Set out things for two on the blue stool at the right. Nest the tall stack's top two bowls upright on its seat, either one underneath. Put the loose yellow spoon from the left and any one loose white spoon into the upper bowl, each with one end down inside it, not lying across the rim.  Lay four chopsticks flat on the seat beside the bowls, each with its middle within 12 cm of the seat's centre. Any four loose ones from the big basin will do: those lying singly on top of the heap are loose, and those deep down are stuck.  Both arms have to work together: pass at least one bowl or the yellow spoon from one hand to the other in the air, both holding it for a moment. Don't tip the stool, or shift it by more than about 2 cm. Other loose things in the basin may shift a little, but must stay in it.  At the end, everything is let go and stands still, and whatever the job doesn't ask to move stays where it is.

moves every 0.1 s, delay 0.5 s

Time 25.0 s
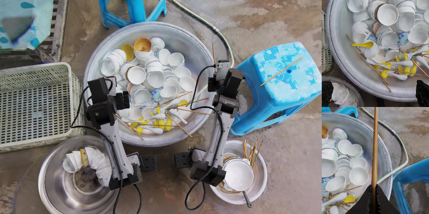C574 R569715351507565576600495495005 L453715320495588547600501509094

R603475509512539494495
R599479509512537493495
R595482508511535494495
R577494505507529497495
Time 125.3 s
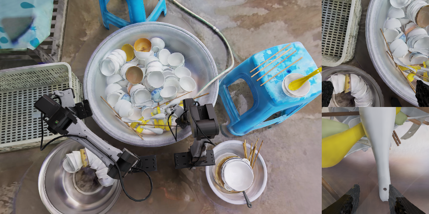C574 R531817318481598511570505571036 L413721310485589543595501531094

R504501507503500497500
R504501507503500497500
R503501507503500497500
R504501507503500497500
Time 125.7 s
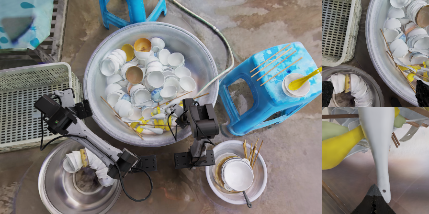C574 R530817318481598512570505571000 L413721310485589543595501531094

R504501507503500497500
R503501507503500497500
R504501507503500497500
R504501507503500497500
R503501507503500497500
R504501507503500497500
R504501507503500497500
R504501507503500497500
R503501507503500497500
R504501508503500497500
R504501507503500497500
R504501506503500497500
R504501506503500497500
R504501506502500497500
R504501505502500497500
R504501505502500497500
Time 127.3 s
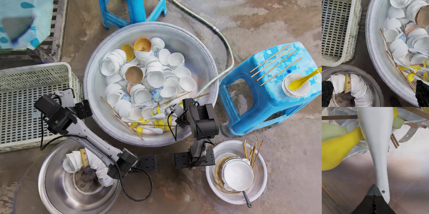C574 R530817319481597513570504571000 L413721310485589543595501531094

R503501506502498497514
R502501507501496496509
R501501509501495496514
R501500511501493495507
R500499514501492495514
R501499512501492495509
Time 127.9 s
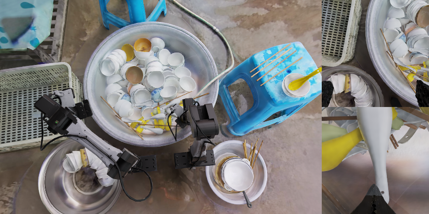C574 R530817319481597513570504571001 L413721310485589543595501531094

R501501510500492495514
R501502508499491495510
R501506508499492495508
R500510509500494495500
